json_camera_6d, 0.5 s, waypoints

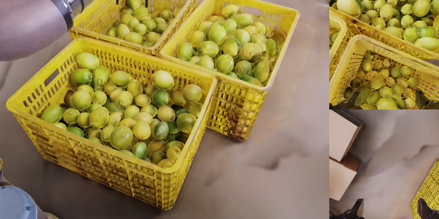R 569 -10 550, 10 22 97, -97 -20 15, 87. L -105 -338 911, -10 67 73, -100 -7 -6, 87. Camera 828, 1 -64 -76
{"right": {"position": [0.569, -0.010, 0.550], "rotation": [-0.227, 0.954, -0.194, -0.969, -0.200, 0.148], "gripper": 0.087}, "left": {"position": [-0.105, -0.338, 0.911], "rotation": [-0.011, 0.736, -0.677, -0.995, -0.074, -0.065], "gripper": 0.087}}

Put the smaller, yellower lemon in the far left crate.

{"done": true}
